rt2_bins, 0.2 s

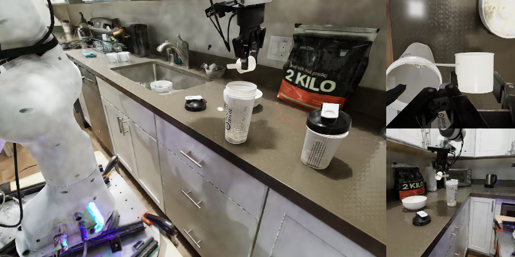R 542 -77 233, 17 0 -99, 98 8 17, 45. Camera -22 -468 387, 56 66 -51, 76 -65 -1

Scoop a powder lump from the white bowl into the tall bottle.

0 153 145 107 143 123 128 243
